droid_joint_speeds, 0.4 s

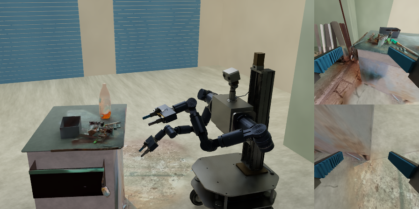R joints 112 -91 74 77 -10 -52 -157, 640 -417 -450, 75 0 -66, -4 -100 -4, 92. L joints -151 -117 134 -84 36 96 -43, 718 183 100, 96 13 -24, 13 -99 0, 92. Torso joints 227. Base. Camera 1088 1833 820, -24 -91 -34, -97 25 0

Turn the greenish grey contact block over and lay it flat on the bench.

[0.00, 0.00, 0.00, 0.00, 0.00, 0.00, 0.00, 0.01, 0.00, 0.00, 0.00, 0.00, 0.00, 0.00, 0.00, 0.00, 0.000, 0.042, -0.023, -0.099]
